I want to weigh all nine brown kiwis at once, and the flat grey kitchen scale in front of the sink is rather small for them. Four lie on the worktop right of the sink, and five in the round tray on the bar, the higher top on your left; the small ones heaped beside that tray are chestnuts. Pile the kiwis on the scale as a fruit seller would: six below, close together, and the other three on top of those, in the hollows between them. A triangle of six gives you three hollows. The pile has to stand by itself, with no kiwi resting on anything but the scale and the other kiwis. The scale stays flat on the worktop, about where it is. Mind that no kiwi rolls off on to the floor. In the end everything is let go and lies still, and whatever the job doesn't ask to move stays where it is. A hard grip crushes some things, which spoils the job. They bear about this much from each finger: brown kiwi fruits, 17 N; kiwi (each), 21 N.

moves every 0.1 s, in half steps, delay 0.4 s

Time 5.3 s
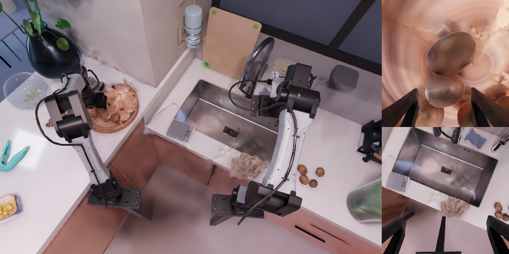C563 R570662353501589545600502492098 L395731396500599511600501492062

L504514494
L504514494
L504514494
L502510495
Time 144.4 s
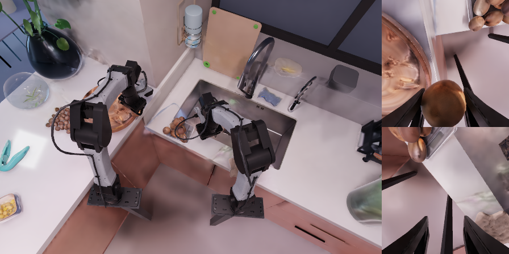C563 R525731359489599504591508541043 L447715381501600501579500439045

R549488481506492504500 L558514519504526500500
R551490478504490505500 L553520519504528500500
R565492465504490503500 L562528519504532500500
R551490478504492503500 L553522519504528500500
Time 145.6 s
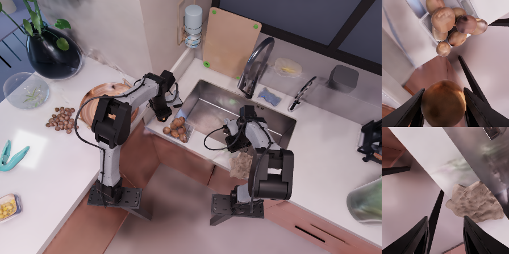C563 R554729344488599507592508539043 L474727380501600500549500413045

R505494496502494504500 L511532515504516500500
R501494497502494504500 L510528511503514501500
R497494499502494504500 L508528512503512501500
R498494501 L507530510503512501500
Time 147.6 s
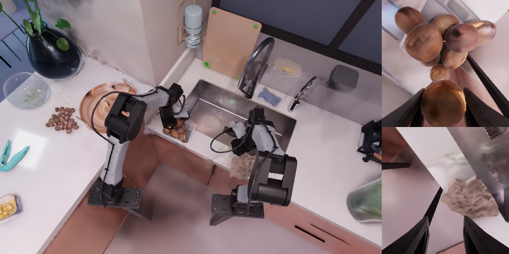C563 R558728341486599507589509544043 L480746381501600501526500403045

hold
hold
hold
hold
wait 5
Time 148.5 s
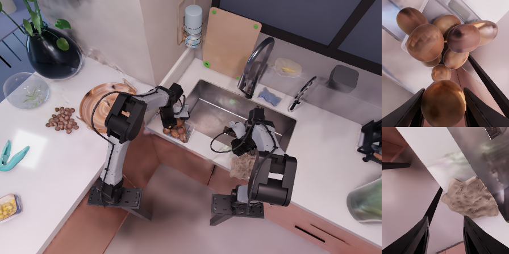C563 R558728341486599507589509544043 L480746382501600501525501403045

L506514499
L511526499
L511526499
L512526501
L510522506
L508520507
L507520506
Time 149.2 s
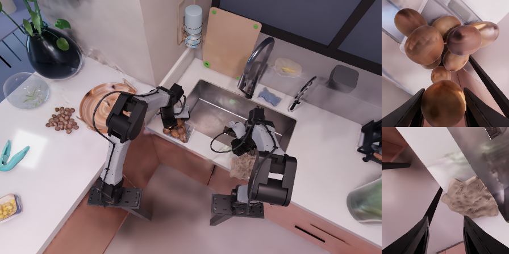C563 R558728341486599507589509544043 L481748381501600501525501403045

L507516506
L505516506
L504514505
L504514505
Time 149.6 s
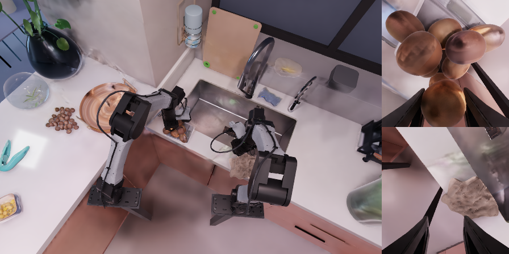C563 R558728341486599507589509544043 L482752382501600501524500403045

L504512505
L504508503
L504506503
L503502501
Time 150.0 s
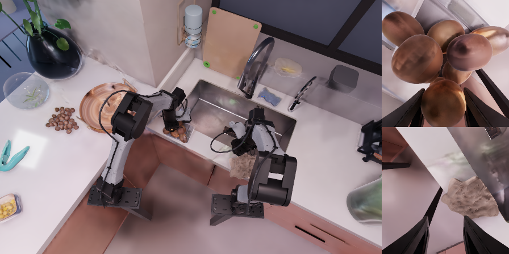C563 R558728341486599507589509544043 L482755382501600501524501403045

hold
hold
L502502499499498498514
L500502500499498498507
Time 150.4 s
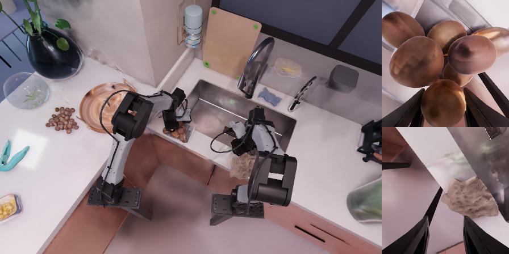C563 R558728341486599507589509544043 L482756382501600501524501403045

hold
hold
hold
hold
L500502496
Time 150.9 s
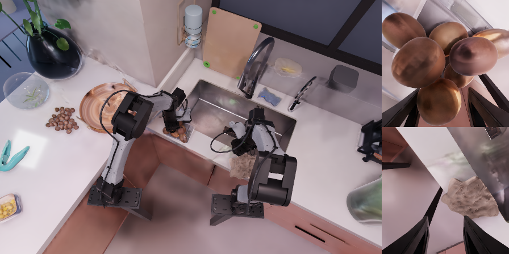C563 R558728341486599507589509544043 L483756383501600502525501403054

L498502496
L498502496
L503490501500500500500
L504478505504500498500
L503464505
L503450505
L503428505
L503408505
L499380498507500497500
L494360492507500497500
L491368486507500497500
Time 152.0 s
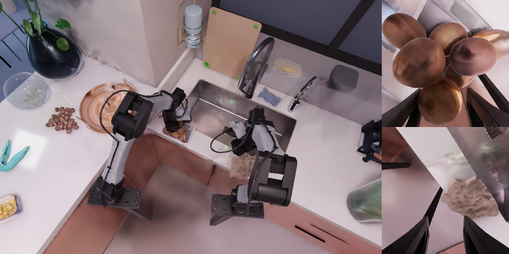C563 R558728341486599507589509544043 L483755382501600501525501403053

L490386485
L491424486
L493452490
L496466495
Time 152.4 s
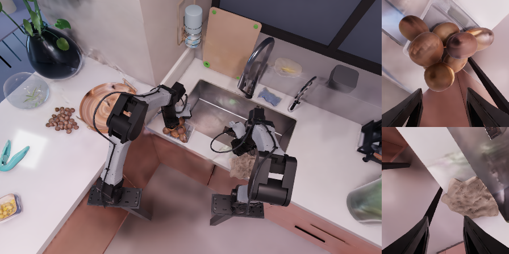C563 R558728341486599507589509544043 L482743382502600502525501403053

L498468501
L500468504
L501468506
L501470506505500497500
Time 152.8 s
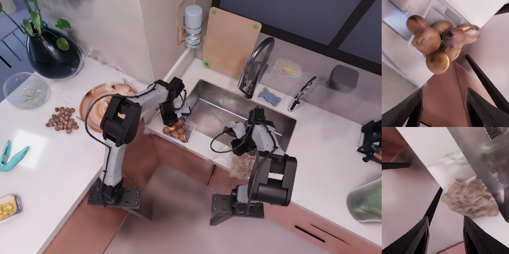C563 R558728341486599507589509544043 L481735380502600502525501403053

L502474508
L500484504
hold
L497504499
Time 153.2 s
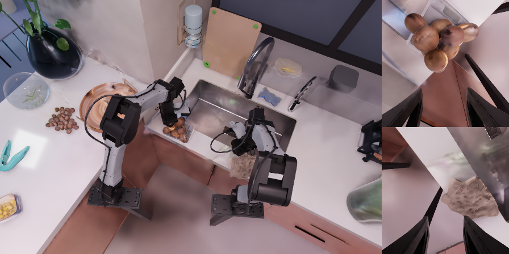C563 R558728341486599507589509544043 L481733380502600501525501403053

L497506499
L497506499
L500506500
L500506500
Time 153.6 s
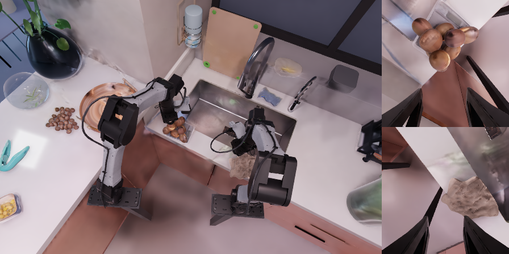C563 R558728341486599507589509544043 L482730381503600504525503403053

L500504500
L498506501
L498506501
L500506500
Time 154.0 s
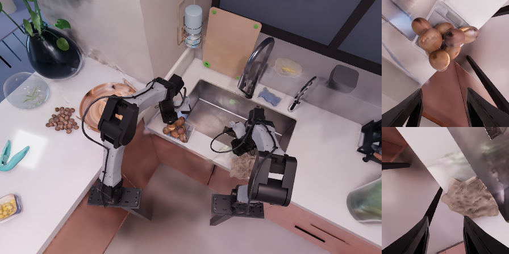C563 R558728341486599507589509544043 L482730380503600504525503403053

L500504500
L500504500
L498504501
L500504500
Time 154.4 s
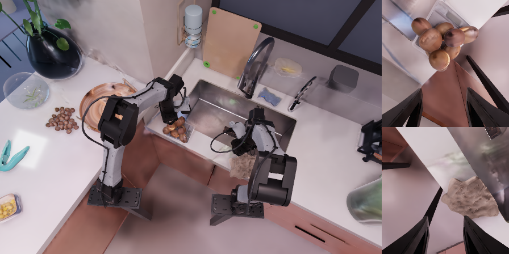C563 R558728341486599507589509544043 L482730380503600504525503403053

L500504500
L500504500
L500504500
L500504500
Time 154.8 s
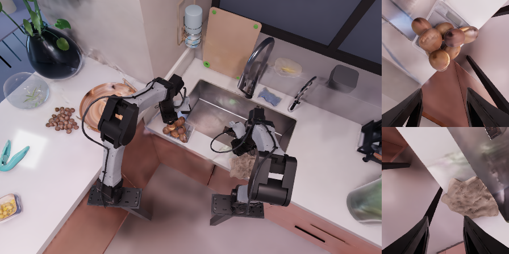C563 R558728341486599507589509544043 L482730380503600504525503403053

L500504500
L498504501
done
